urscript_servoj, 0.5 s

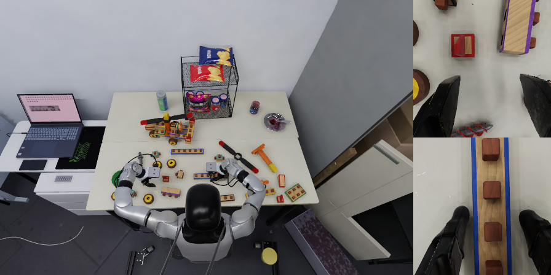R joints -65 -39 64 19 23 28 55, 315 -49 16, 1 49 -87, 100 0 1, 44. L joints -60 84 -71 24 -34 -17 -74, 262 252 74, 0 -46 -89, -100 3 -1, 55. Camera -157 8 1169, 53 -2 -85, -1 -100 2
servoj([-1.1307, -0.6858, 1.1161, 0.3272, 0.4012, 0.4904, 0.9534]) # right
rq_move(119) # right
servoj([-1.0431, 1.4583, -1.2411, 0.4196, -0.5876, -0.2896, -1.2968]) # left
rq_move(87) # left

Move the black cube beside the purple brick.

servoj([-1.1943, -0.8178, 1.0705, 0.1880, 0.4595, 0.5603, 1.0403]) # right
rq_move(116) # right
servoj([-1.2816, 1.2475, -1.2782, 0.2043, -0.4148, 0.1637, -1.2667]) # left
rq_move(82) # left
